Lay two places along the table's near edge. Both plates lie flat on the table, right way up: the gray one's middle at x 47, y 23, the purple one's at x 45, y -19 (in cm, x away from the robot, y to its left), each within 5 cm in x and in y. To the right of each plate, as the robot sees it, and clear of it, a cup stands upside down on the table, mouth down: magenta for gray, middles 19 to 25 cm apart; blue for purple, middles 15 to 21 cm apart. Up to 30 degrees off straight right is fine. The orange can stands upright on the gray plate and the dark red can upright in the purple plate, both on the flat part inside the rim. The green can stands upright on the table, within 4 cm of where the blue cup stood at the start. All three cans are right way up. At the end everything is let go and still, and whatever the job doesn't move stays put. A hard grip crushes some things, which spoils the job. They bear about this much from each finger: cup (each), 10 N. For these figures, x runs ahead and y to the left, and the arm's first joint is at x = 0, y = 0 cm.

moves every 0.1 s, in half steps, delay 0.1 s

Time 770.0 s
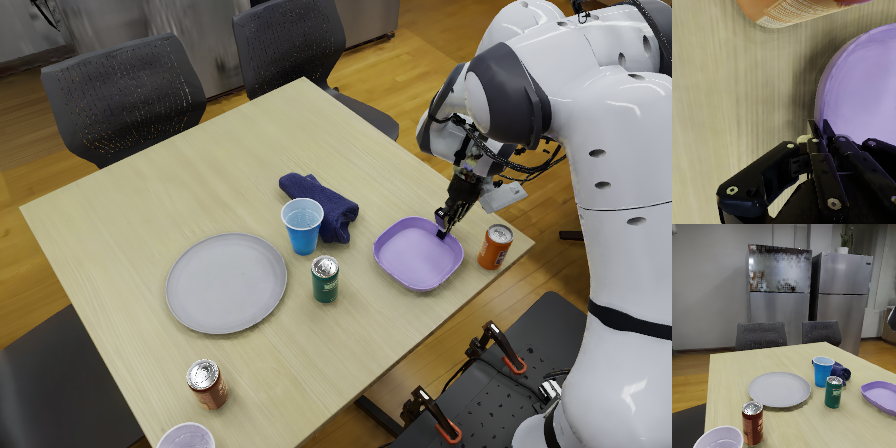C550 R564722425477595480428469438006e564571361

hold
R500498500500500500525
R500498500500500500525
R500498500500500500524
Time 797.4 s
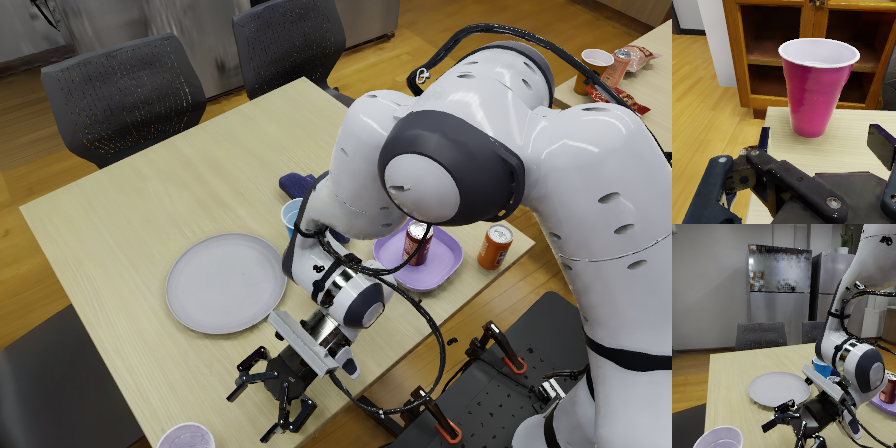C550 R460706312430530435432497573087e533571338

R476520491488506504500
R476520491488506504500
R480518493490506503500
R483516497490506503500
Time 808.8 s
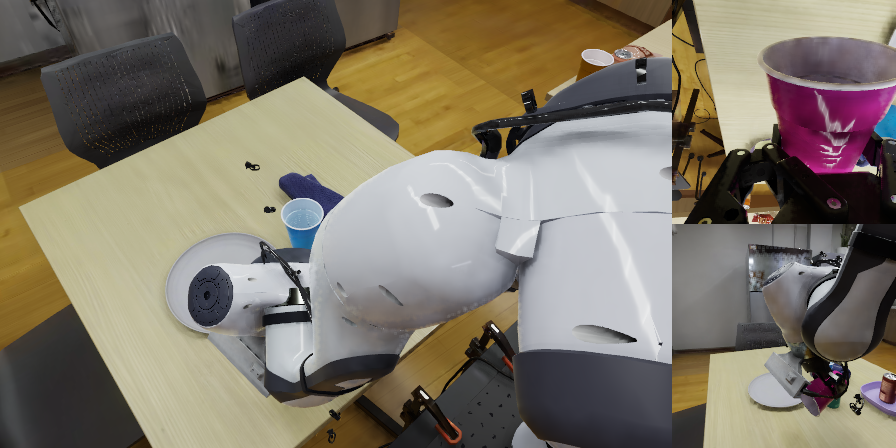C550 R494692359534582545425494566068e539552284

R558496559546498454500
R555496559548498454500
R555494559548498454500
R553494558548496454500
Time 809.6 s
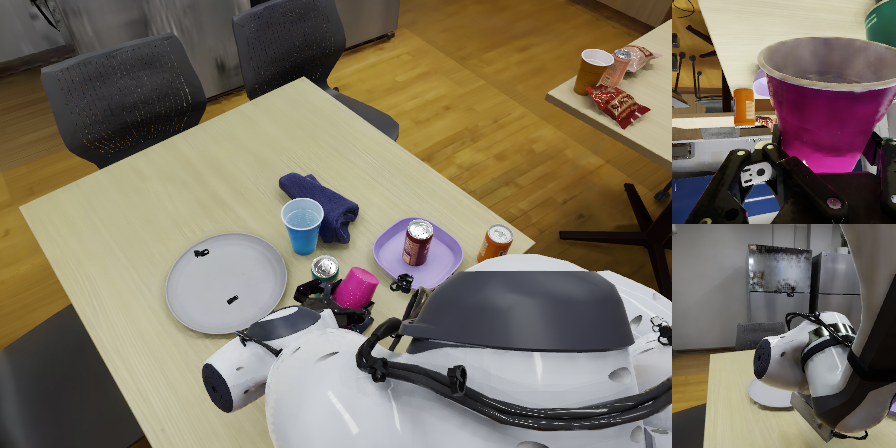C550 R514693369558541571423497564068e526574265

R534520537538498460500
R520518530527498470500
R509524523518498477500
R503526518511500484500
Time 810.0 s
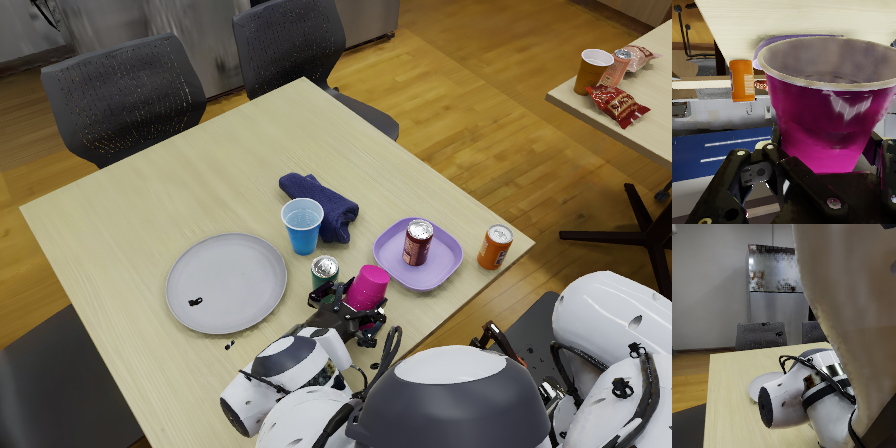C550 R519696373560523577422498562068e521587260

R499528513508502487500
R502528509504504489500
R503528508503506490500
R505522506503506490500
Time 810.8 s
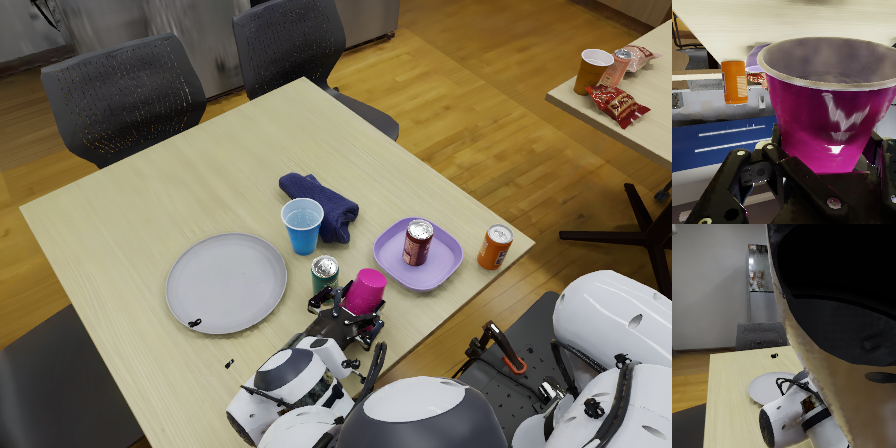C550 R518701374559519578421497561068e519594259

R508520504501506492500
R507516502500506490500
R507512502498506491500
R508510501498506491500
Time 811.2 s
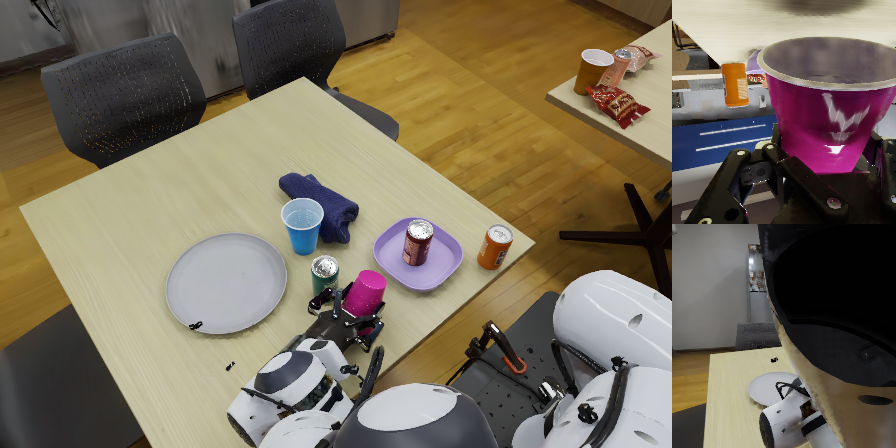C550 R518702374559518578421497561068e518597259

R508510501498506491500
R507510502498506491500
R504508502498504494500
R502504503
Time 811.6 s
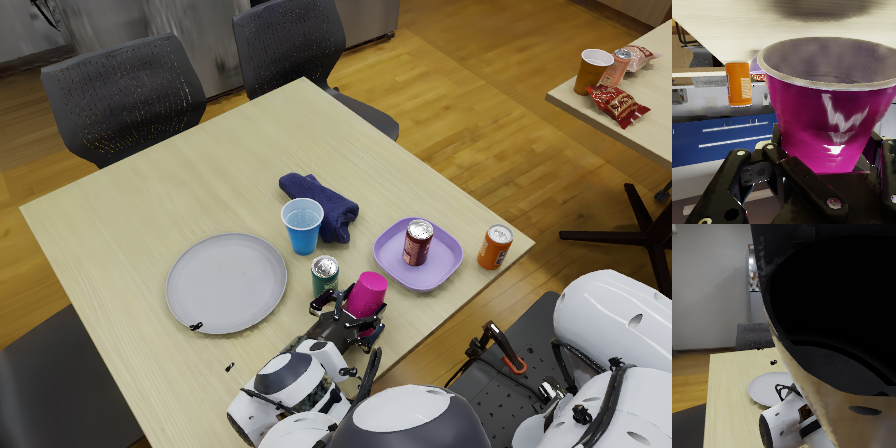C550 R519703374562517577422499563068e518598259

hold
hold
R499498498
R500498497
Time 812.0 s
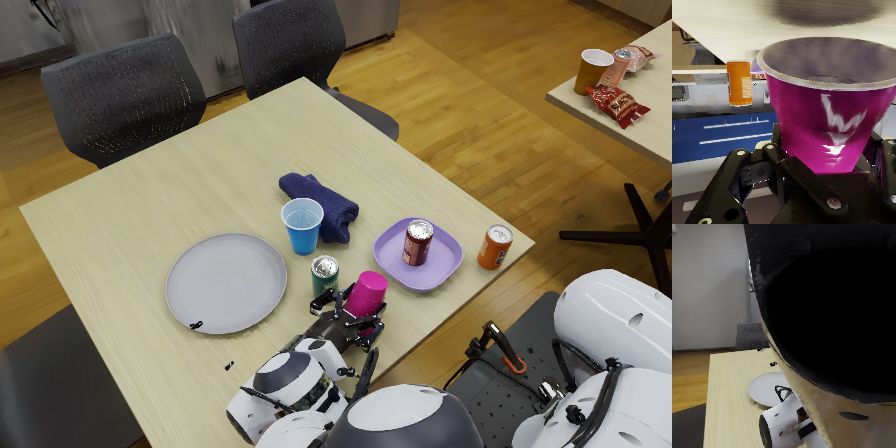C550 R519703375562516577422500563068e517599260

R500498497500500500519
R499498496500500500519
R499498496500500500517
R499498496500500500507
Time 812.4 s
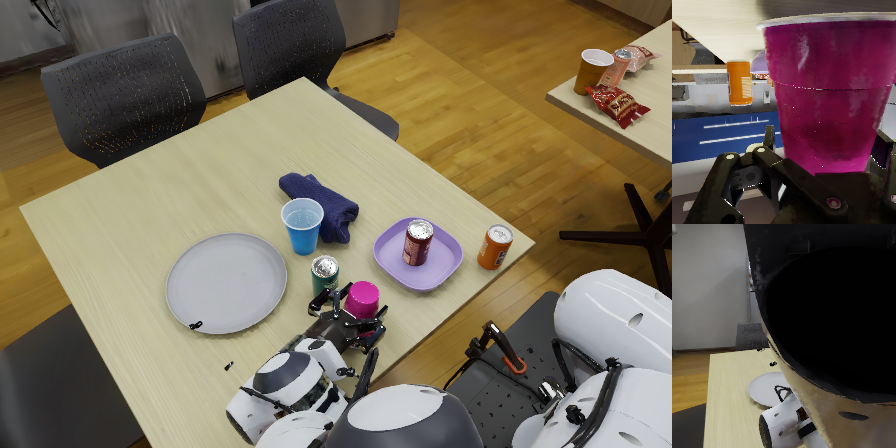C550 R519703375562516577422500563087e517599260

R499498496
R499498496
R494492492
R491488487
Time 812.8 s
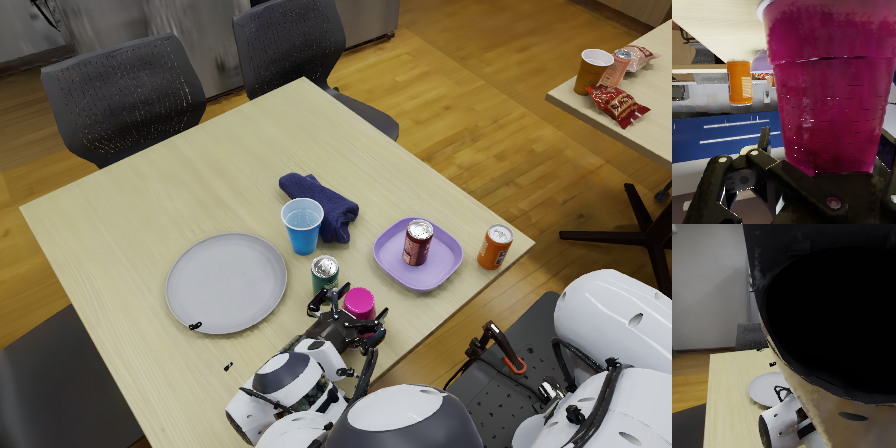C550 R519703374562516577422500563087e517599260

R482470476
R474454465
R465430456
R458410454496498501500
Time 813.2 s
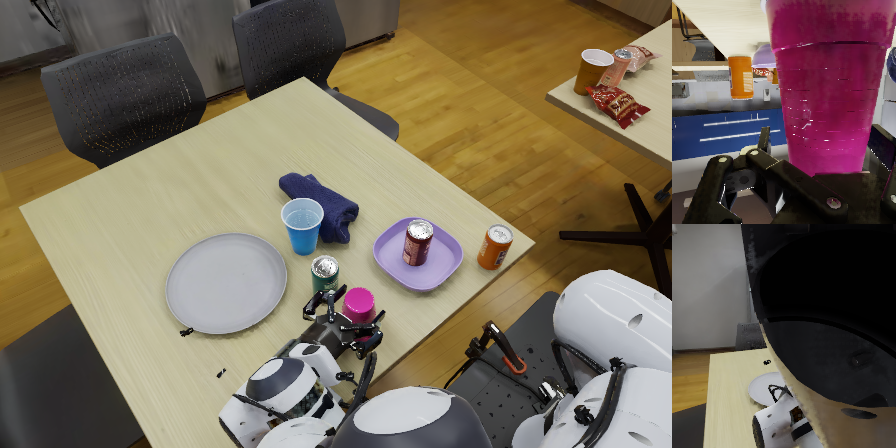C550 R516699370562515577422501563087e519595258

R450416455489494496460
R445430456483488490460
R440462462477482482460
R433488467472474476460
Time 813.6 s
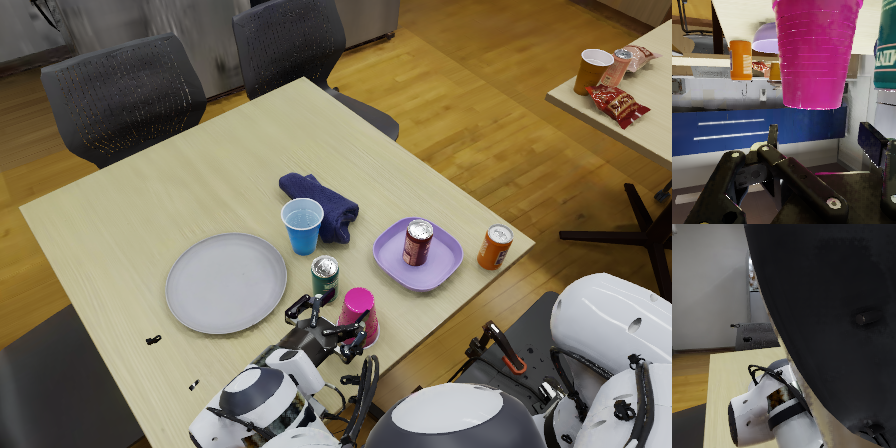C550 R507689362560518578420508560065e524587256

R426506470470470470460
R422518468469468468463
R417522469469468468473
R415526468467468469483
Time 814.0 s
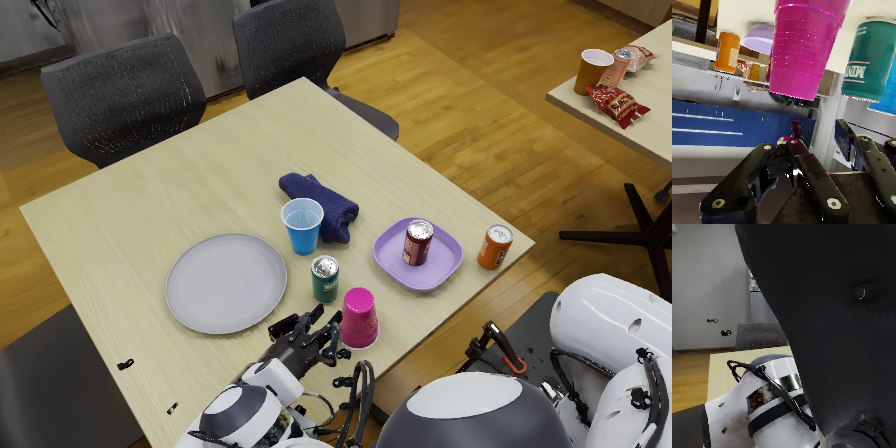C550 R497691356552522583416529545026e525584256

R414526471465468469492
R413528472465468469500
R411530474463468470500
R410532472463468470500
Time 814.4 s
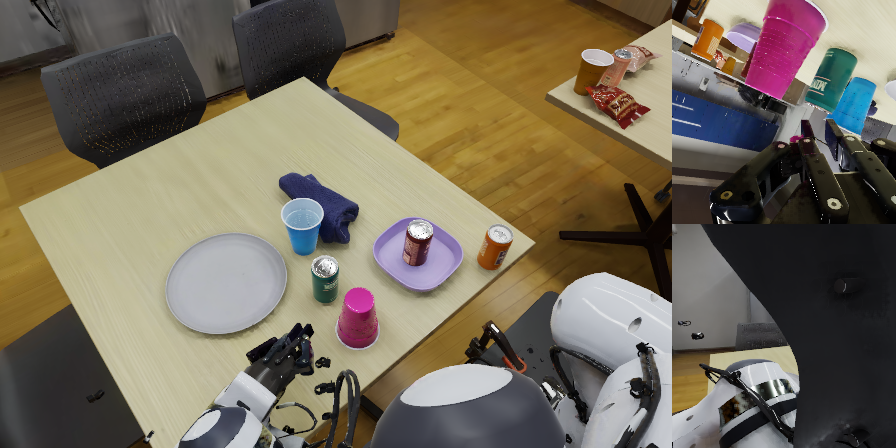C550 R485694350543528586417549526018e525583257

R409534478463468470500
R408534483463468470500
R407534499463468470500
R407534512463468470500
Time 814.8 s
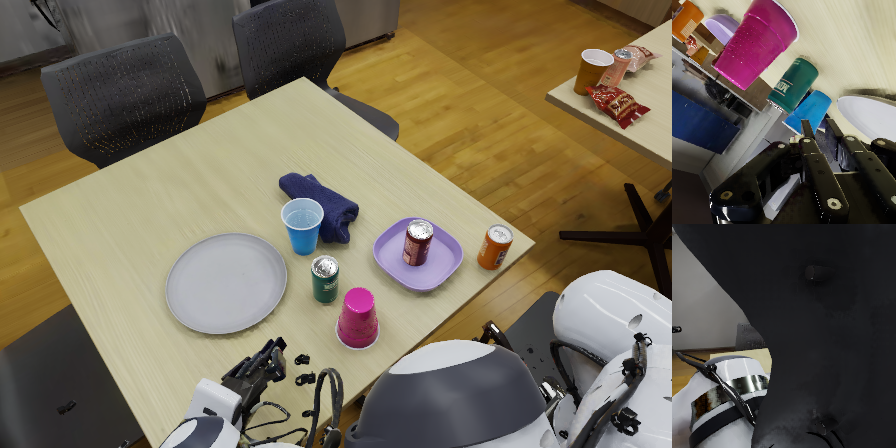C550 R473698345536537585424565504018e522583262

R405534520463466470500
R405536526463466470500
R405536526465466469500
R403538524465466469500
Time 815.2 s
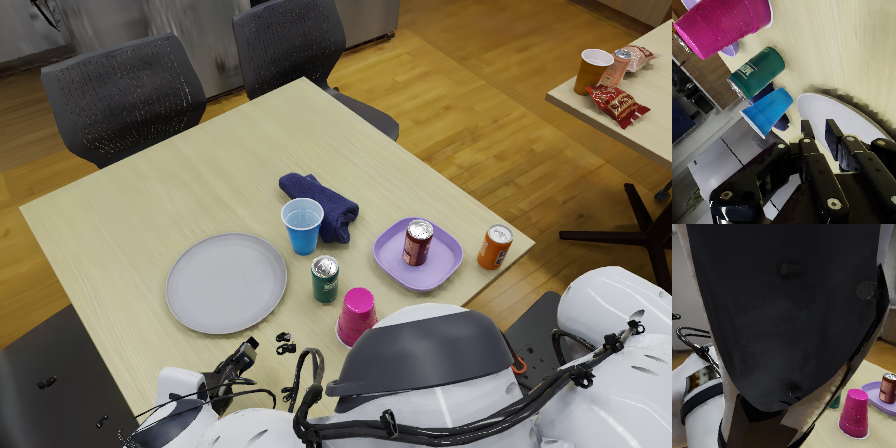C550 R460701348531547582436575481018e519583269

R403538524465466469500
R402542525466464470500
R403544524467466472500
R411546524471468474500
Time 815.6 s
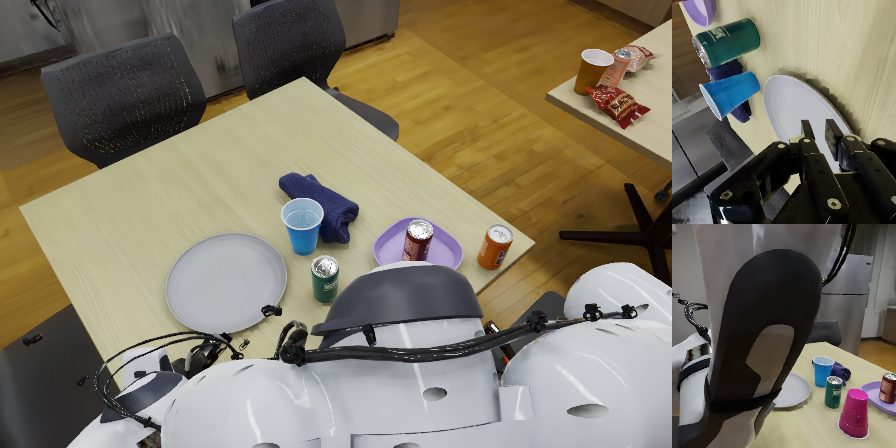C550 R447703351527558577452578459018e515584278

R424546519477474479500
R436546515481476481500
R444544509484480485500
R454542504486484488500
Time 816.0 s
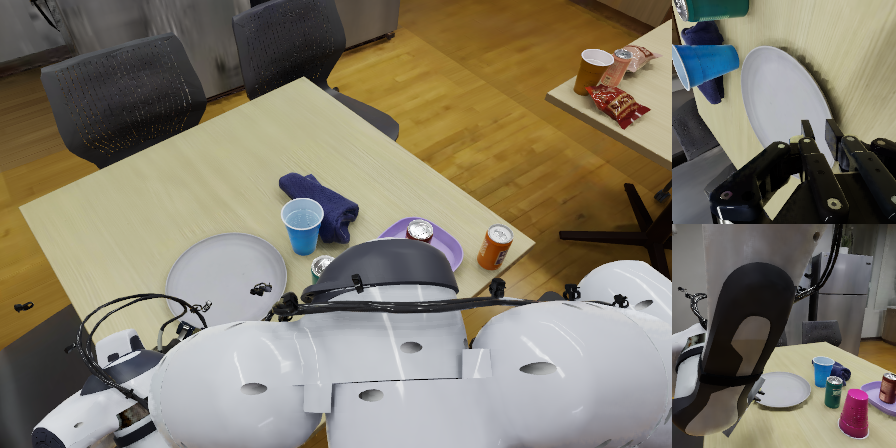C550 R438706354525563573466577446018e512587285

R461538504487486489500
R466536505490488490500
R474534505492492493500
R477532502492492493500
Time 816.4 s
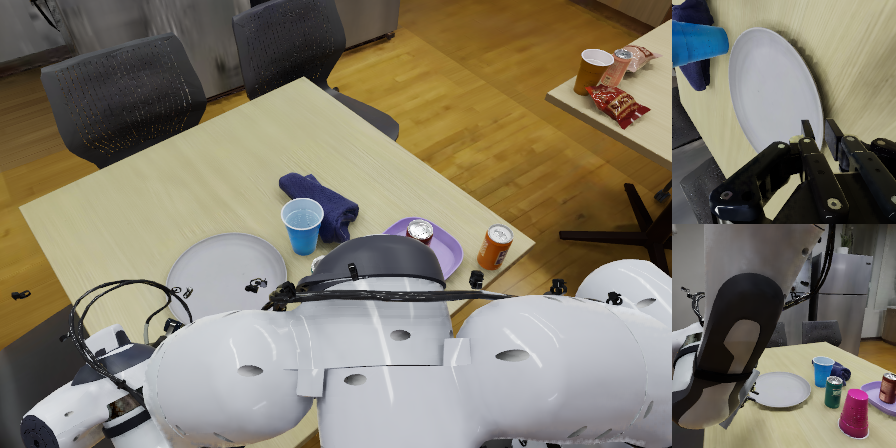C550 R434707355524566571472575440018e511590288

R477532502492492493500
R477530502492492493500
R481528501495494494500
R488526501496496495500
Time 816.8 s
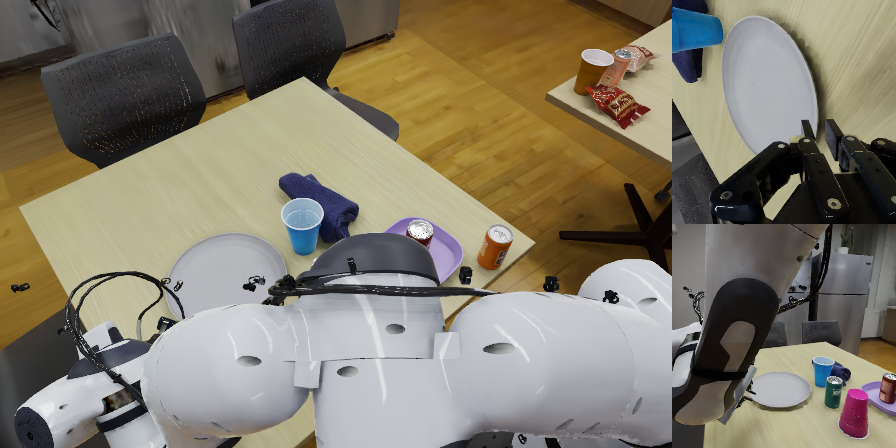C550 R431708355524568569476573436018e510592290

R494526499
R496526498
R498524497
R498524497
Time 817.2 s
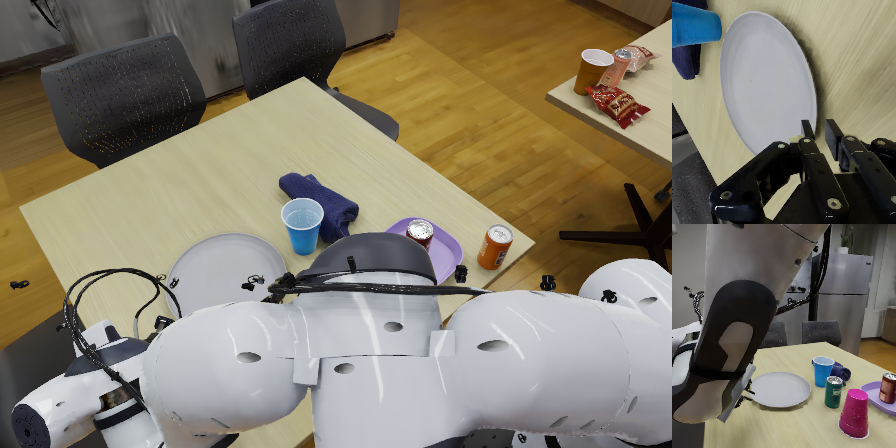C550 R430709355524568569478573436018e510593290

R497522500
R498516501
R497508502
hold
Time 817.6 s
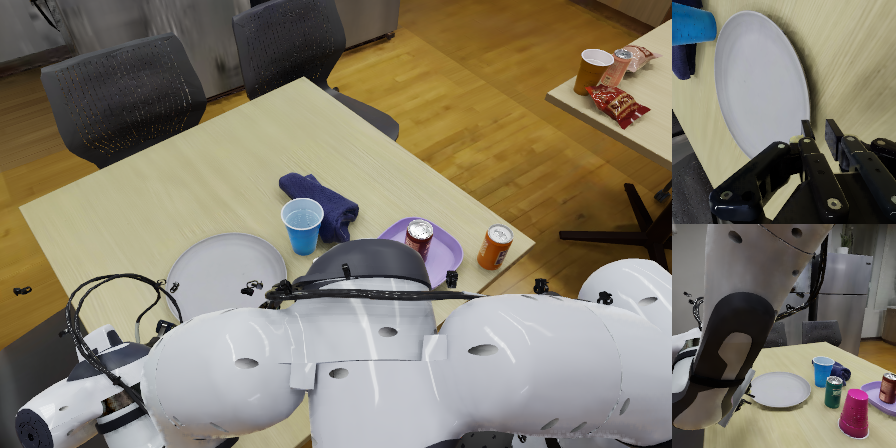C550 R430712355524568569478573435018e509595290

R497496500
R500496500
R502496499
R504498499
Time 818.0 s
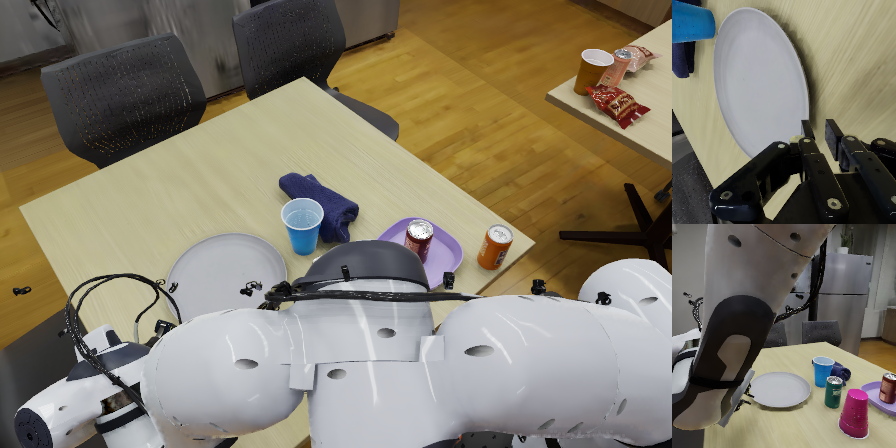C550 R430712355524568569478573435018e509596291

R504498499
R505502506
R505508514
R508522531
R511532542
R507534540
R502536536
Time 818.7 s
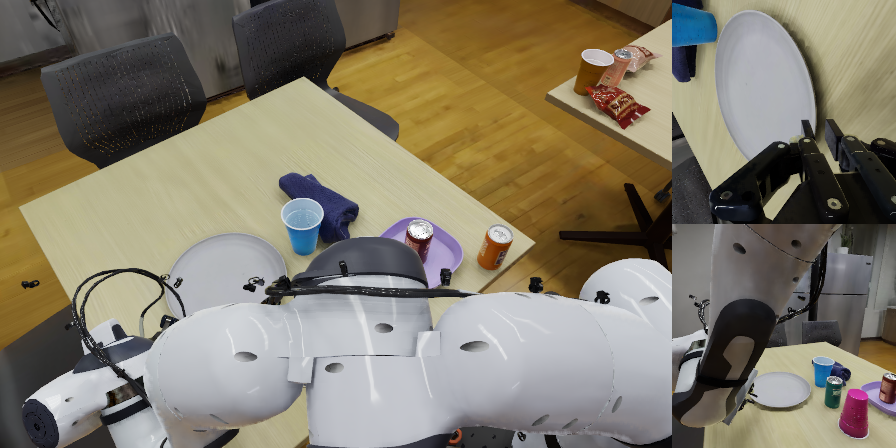C550 R432714360526568568478573436018e508597293

R495532531
R493528528
R491524524
R491522524
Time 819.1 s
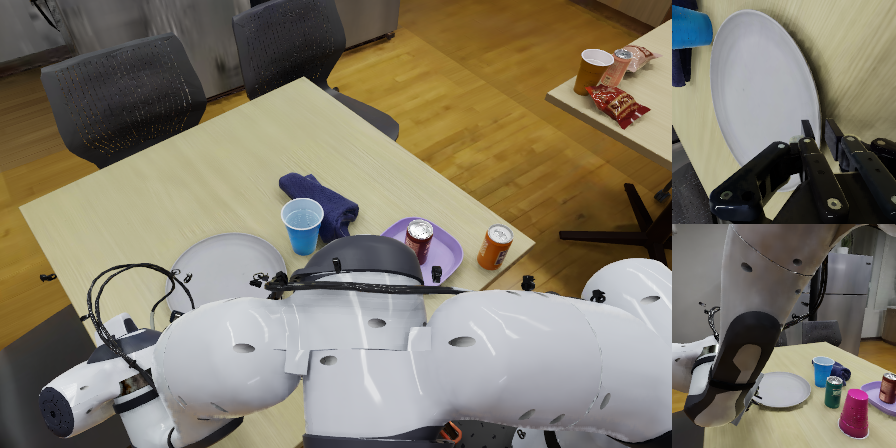C550 R434718363527568568478573435018e508599295

R490516520
R490516520
R490516520
R491516522
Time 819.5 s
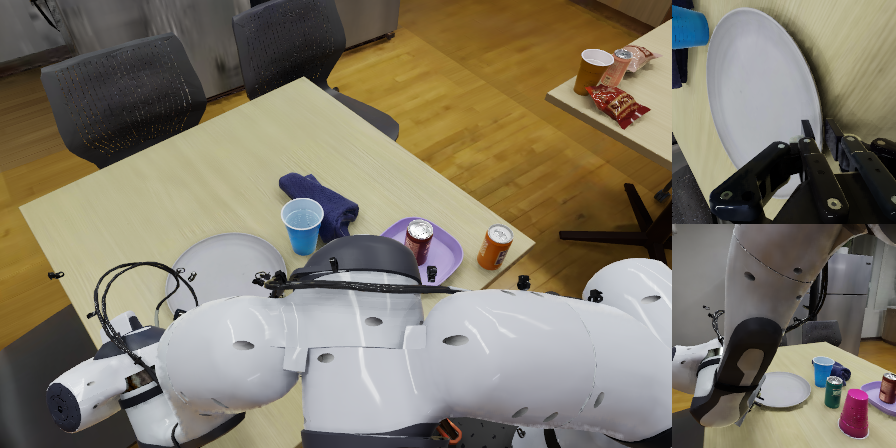C550 R434720365527569568478573435018e507600296

R490514520
R487510517
R485506513502494503500
R486502511502494503500
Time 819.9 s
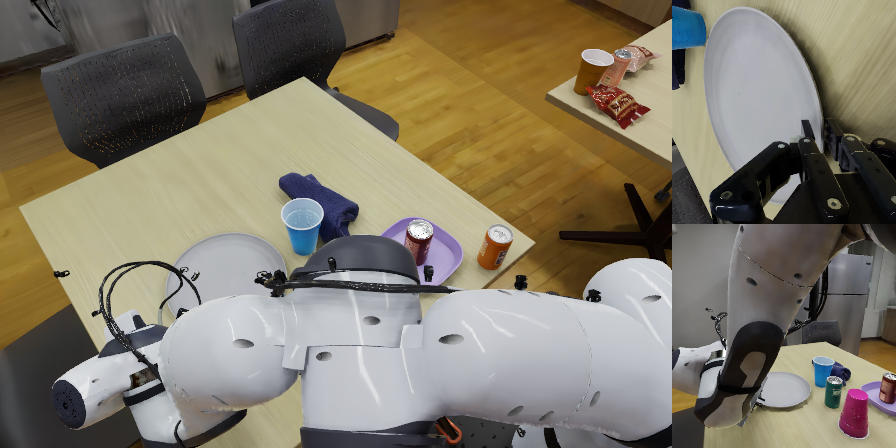C550 R435721366527569567478572435018e507601296

R486502511502494503500
R487502509
R490502510
R494502509
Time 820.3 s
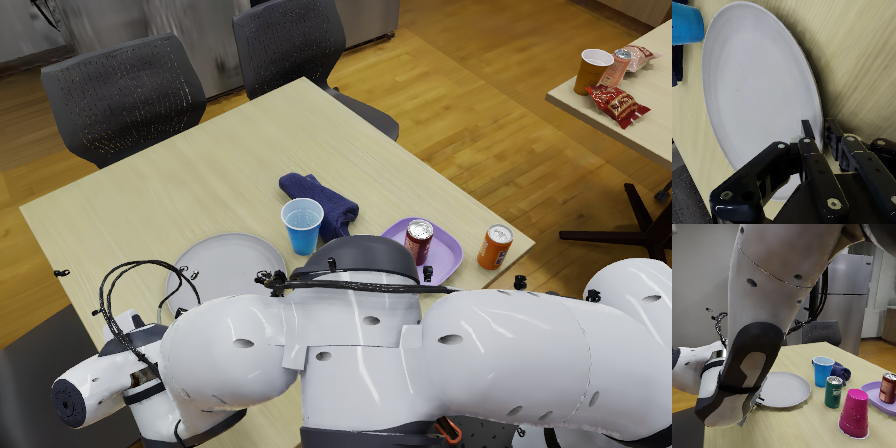C550 R434722367525569568478572434018e507601296

R496500505
hold
hold
R499498498502500499481
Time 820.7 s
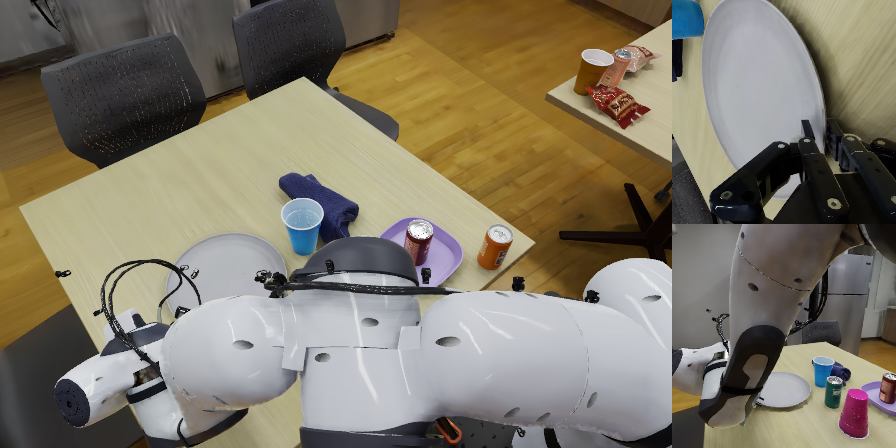C550 R433722367524569568478572435018e507602297

R500498497502502499481
R502498499502502499484
R503498500502502499493
R503498500500502500493
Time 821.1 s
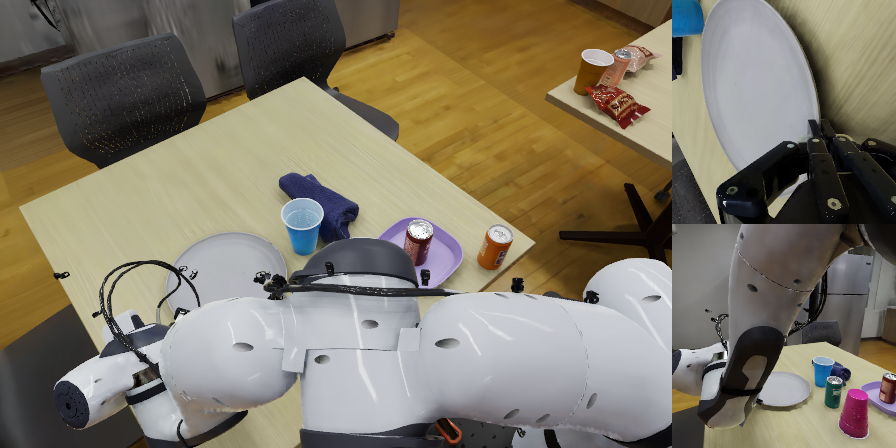C550 R433722367524569569479573435006e507602296

R503496500500502500493
R504496499
R504496499
R504496499
R504496499
R502490499
R502484499
R502466496
R504450495
R507450485
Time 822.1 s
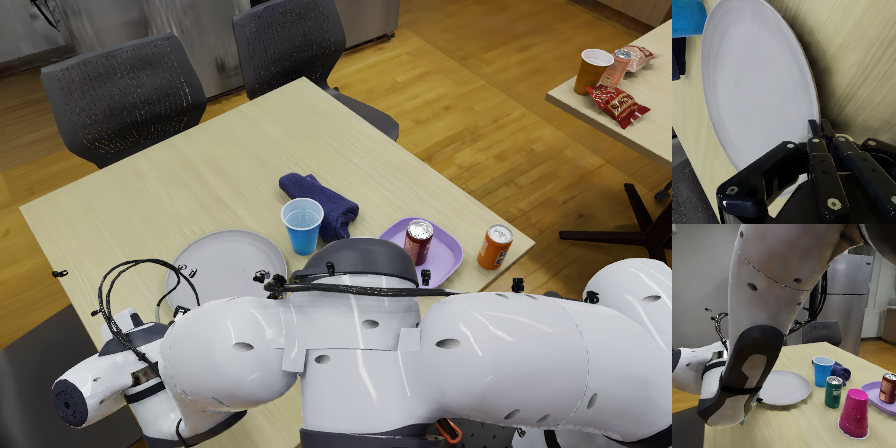C550 R432720368524568569478573436006e507601296

R512458479499502498493
R518472474
R520480473498504497493
R521486475
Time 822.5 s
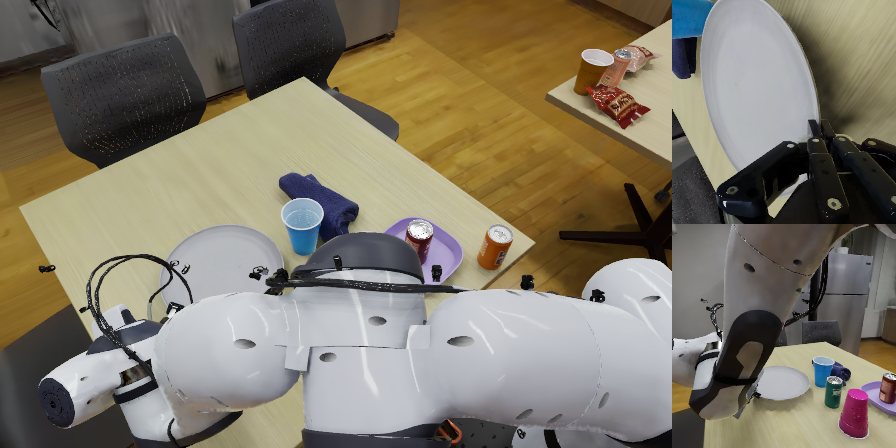C550 R431715366525567570478574436006e508598295

R521486475496504498493
R521486475496504501493
R519488479496504501493
R518492484496504501493
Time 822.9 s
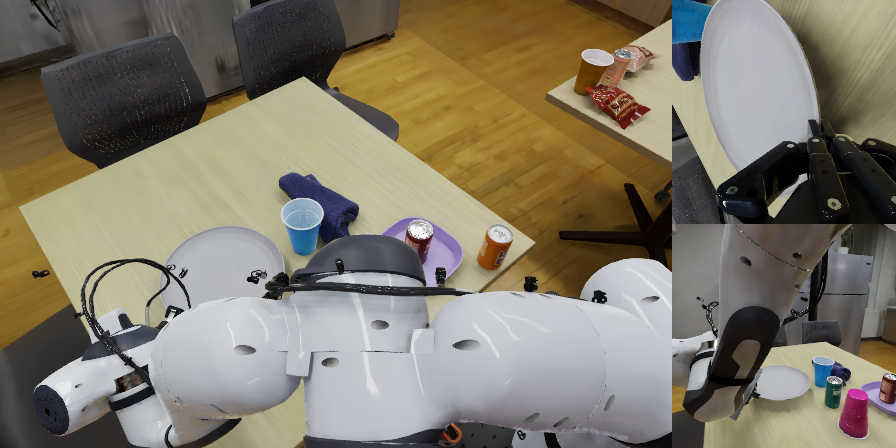C550 R432713364525567570478574437006e508597294

R518494487494504499493
R517496490
R517496490
R514496489
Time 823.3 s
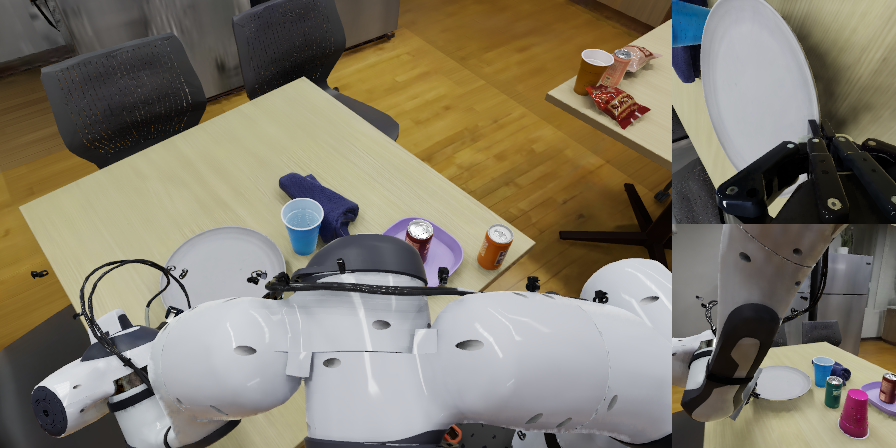C550 R433713363526567569477574437006e508596293

R513496491
R508498491
R504500492
R501502494
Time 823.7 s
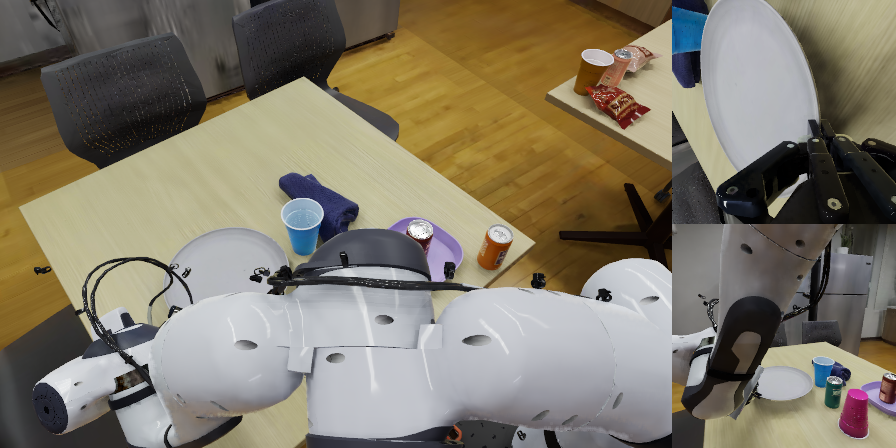C550 R434712362527568568476573436006e509595293

hold
R498504501
R497504502
R497502502
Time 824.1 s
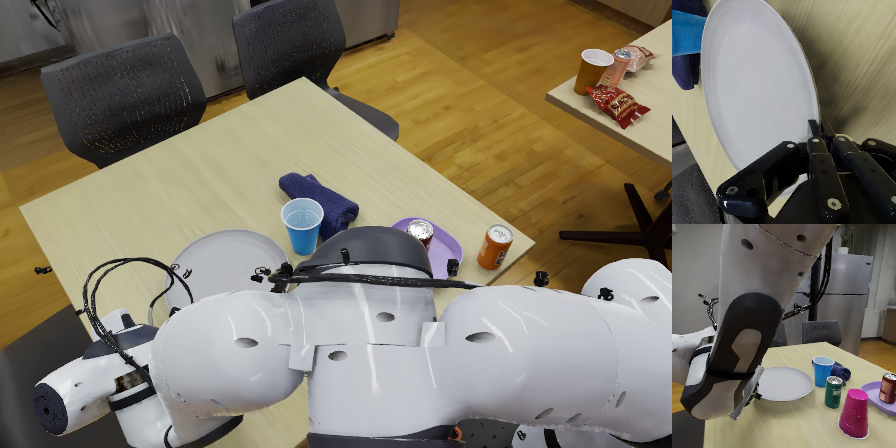C550 R435712362527568568477573436006e509594293

R495502504
R499502488501500502493
R501502474501502502493
R508502447501508502493
R515500422501512502493
R519496421503514500493
R522492415504514499493
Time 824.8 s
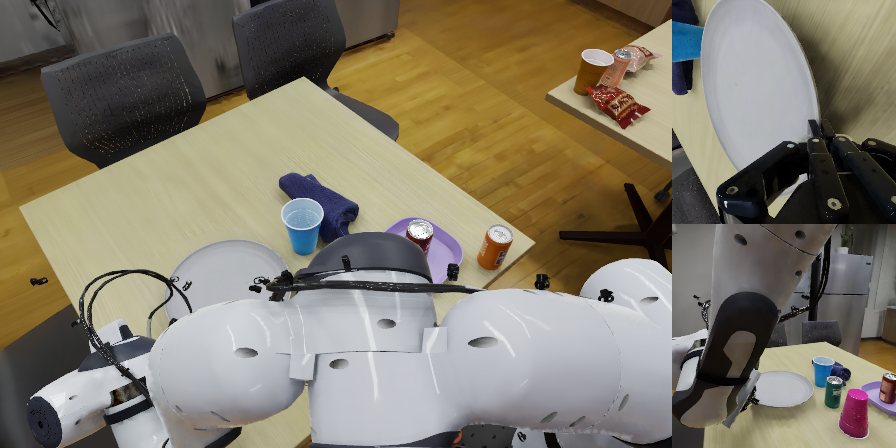C550 R435714353529570566474572435006e509594290

R526492414504516499493
R528492413504516499493
R526492411506518501493
R528490410506518501493
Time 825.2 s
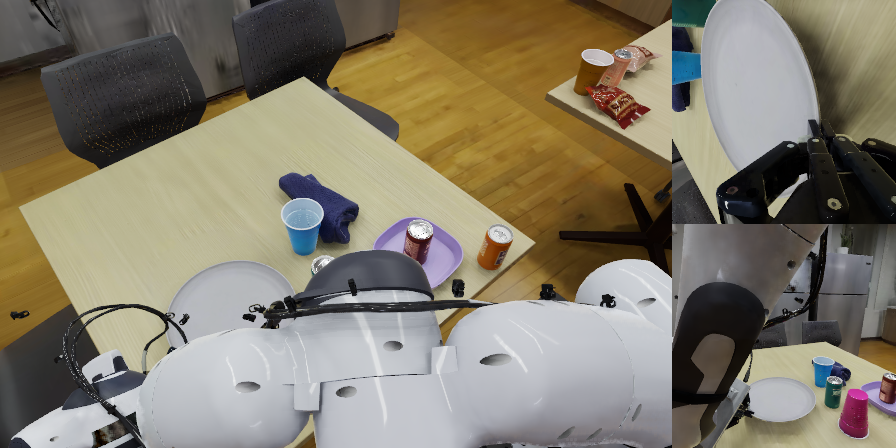C550 R438714339533570564470572437006e510593285

R526490411506518501493
R524496415506518501493
R522500422506516501493
R517502433506516501493
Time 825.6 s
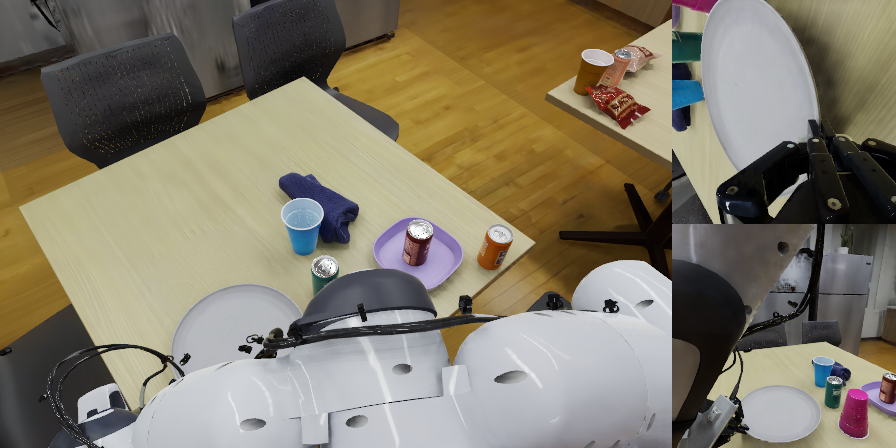C550 R442714325537570561466572439006e511593280

R510500456507512500493
R504510472507510500493
R501520484506508501493
R501528487506508501493
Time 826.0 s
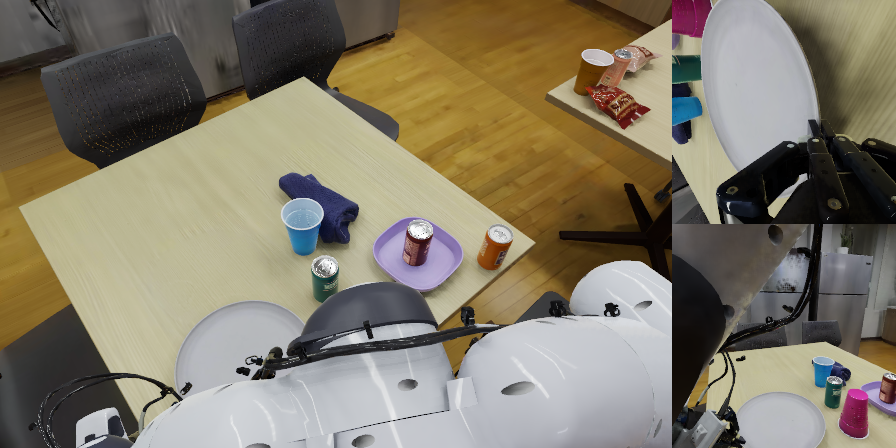C550 R444714318539570560464572441006e512593278

R499530488507506500493
R495526494507506500493
R493524498507504500493
R493522500507504500493
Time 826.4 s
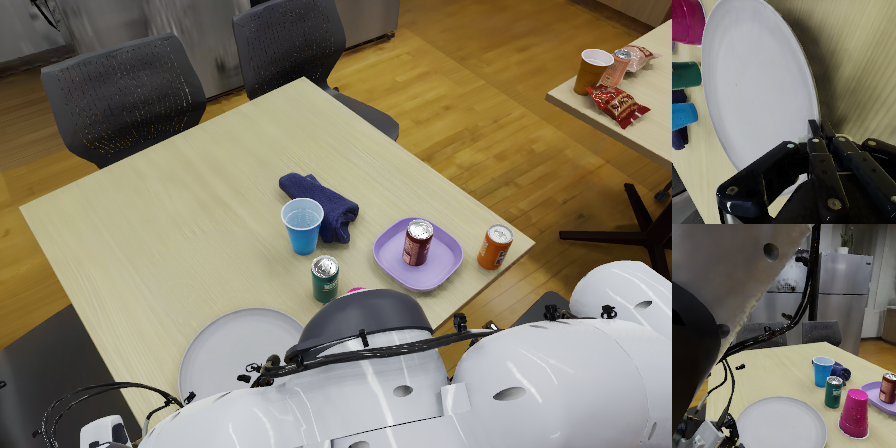C550 R445718317540570560463572441006e511595278

R493524500506504501493
R493526500506504501493
R493524500506504501493
R491518502506504501493
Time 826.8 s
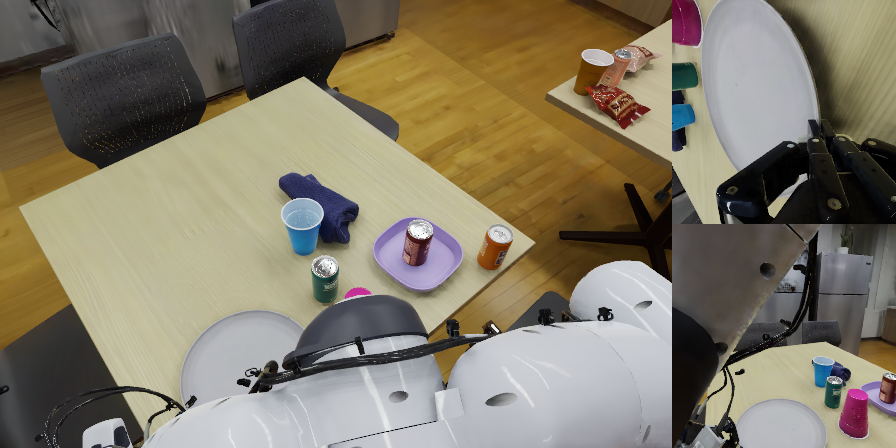C550 R445720317540569560463572441006e511597278

R491514502506504501493
R491510502506504501493
R492508503506504501493
R494508502506504501493
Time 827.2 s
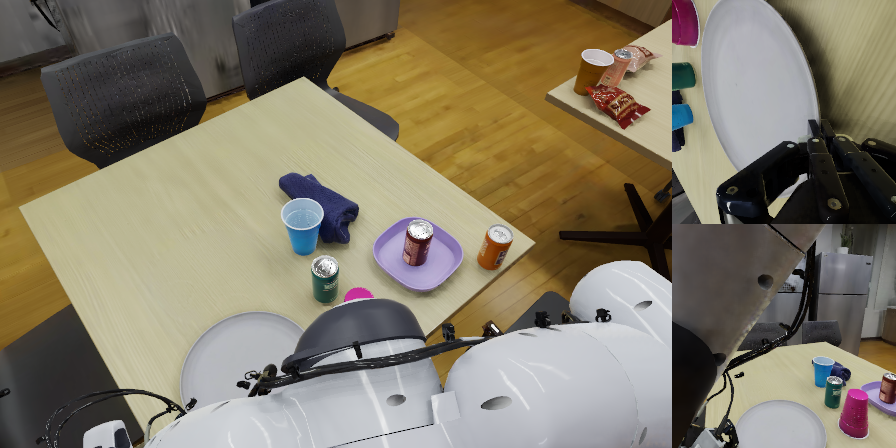C550 R444721317540569560463572442006e510598277

R495508504
R497506502
R497504502
hold
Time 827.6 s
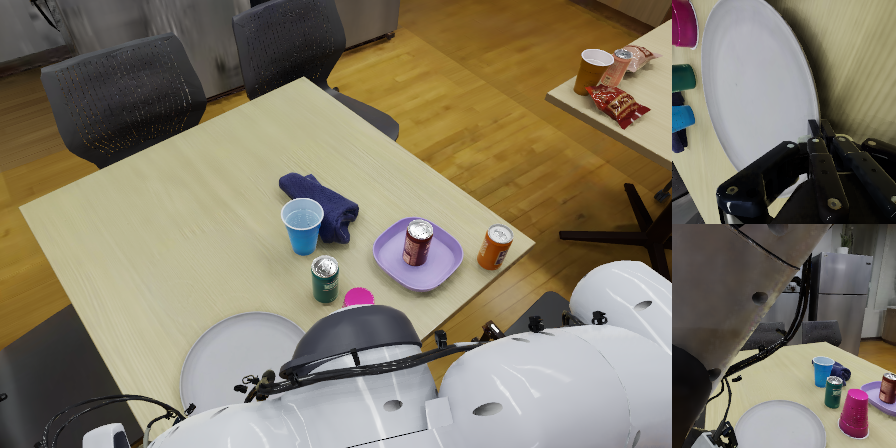C550 R444722317541568561462573444006e510600277

hold
R500496503
R501496502
R503496500
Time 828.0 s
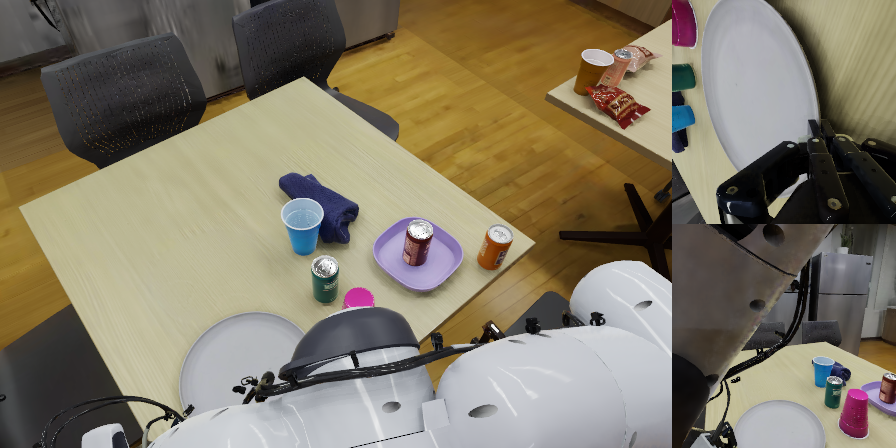C550 R443722317541568561462573444006e510601278

R503496500
R503496500
R503496500499500498514
R503496500499500498512
R502496499499500498512
hold
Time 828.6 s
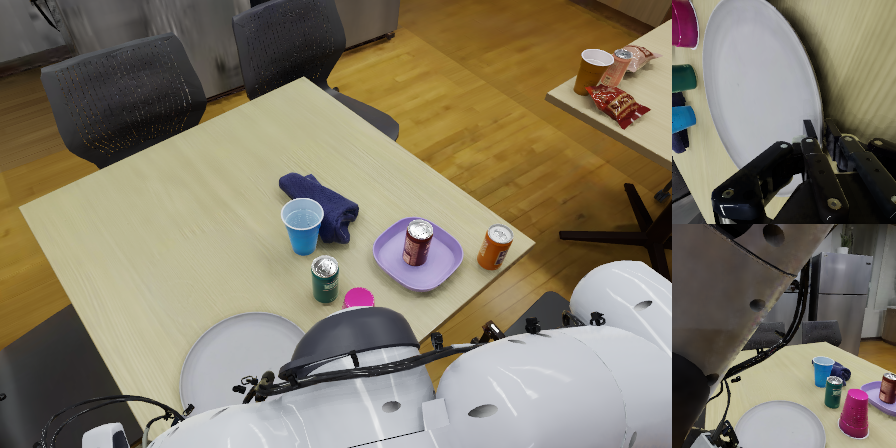C550 R444722317542568561462574444018e510601278

R494490489
R490482483
R483458477496496495500
R480438473496494491500
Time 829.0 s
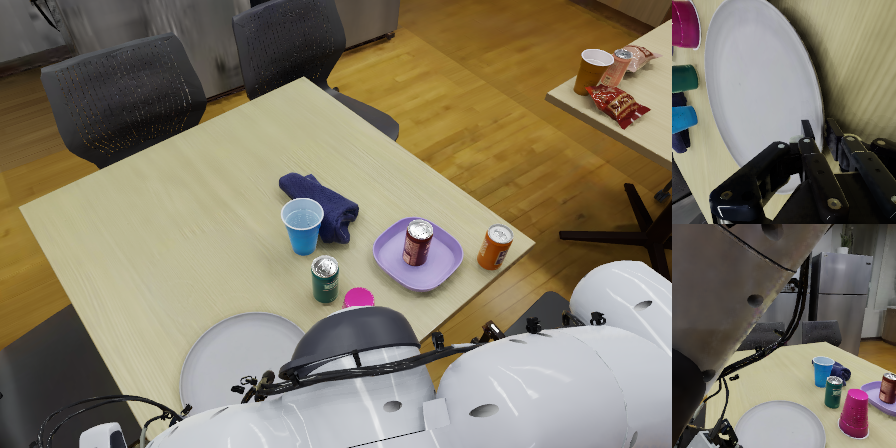C550 R443720316542568561462574444018e510600277

R489416488491488482540
R496400505487484472540
R510402534484480462540
R519410560482478459540
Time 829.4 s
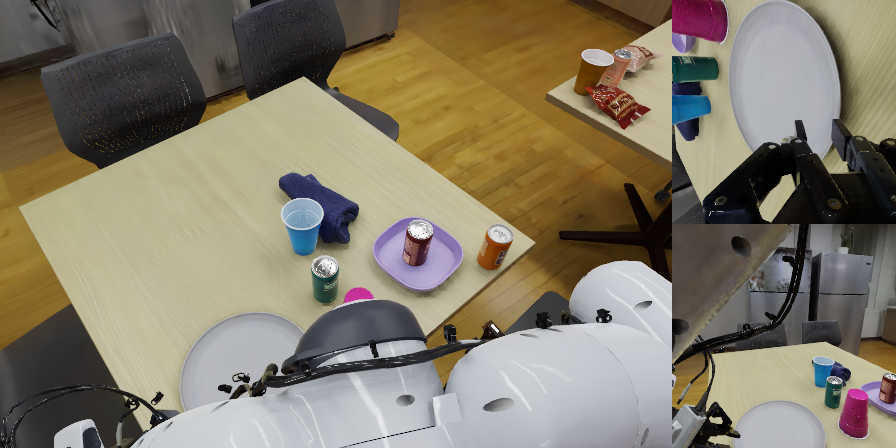C550 R442706315546565560475575439039e511596278

R525440581482478459540
R529466593484478462539
R530486585488480467530
R534498584489480468521
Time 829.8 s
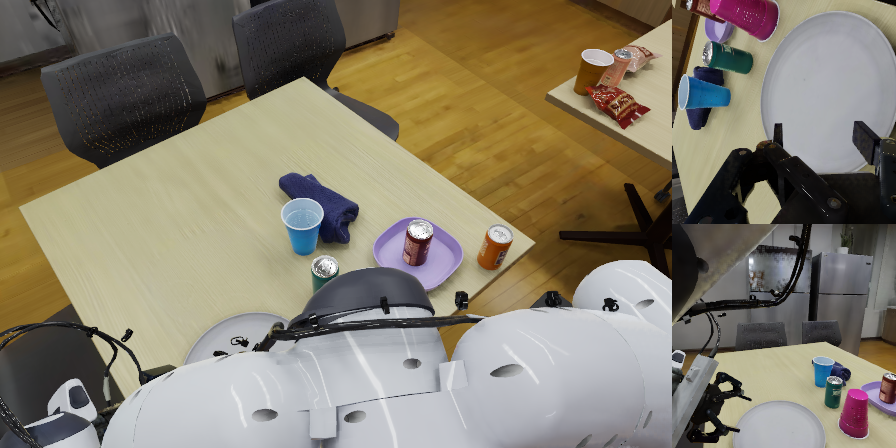C550 R445697328554560559495572431075e511593283

R536500583489480468512
R534500580490480470500
R533500585489480468500
R534500590489480468500
